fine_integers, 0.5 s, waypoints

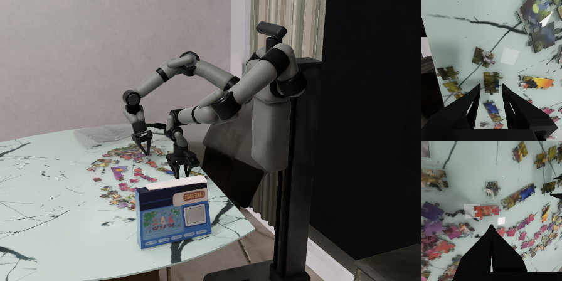R 417 -274 56, -17 29 -94, -3 96 30, 0. L 331 -64 22, -1 0 -100, 98 20 -1, 42. Camera 857 1623 814, -34 -88 -34, -93 36 0
41718,-27388,5572,746,-29438,-4417,0,33100,-6406,2163,-19814,-24233,114,4176

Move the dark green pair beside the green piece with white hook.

41827,-27409,5691,720,-29479,-4480,0,33344,-6583,1508,-19793,-24404,212,4215
